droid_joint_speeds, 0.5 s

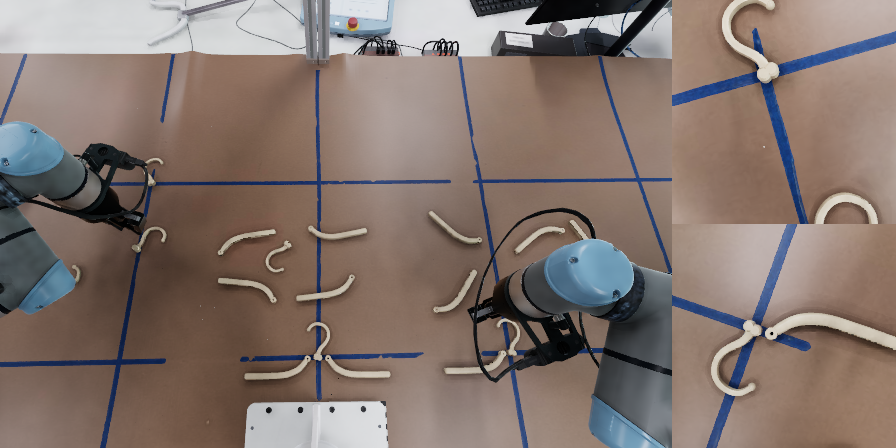R joints 24 -92 123 -80 107 -127, 278 -332 83, -1 0 -100, -32 95 0, 32. L joints -46 -103 -96 -106 -121 -39, 479 395 47, 0 0 -100, -28 -96 0, 39. Camera 190 -22 798, 36 -3 -93, -3 -100 2

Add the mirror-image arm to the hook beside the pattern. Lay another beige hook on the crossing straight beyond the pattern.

[0.03, 0.06, -0.10, 0.04, 0.02, 0.35, 0.63, 0.02, 0.03, -0.03, -0.01, 0.01, 0.13, 0.56]
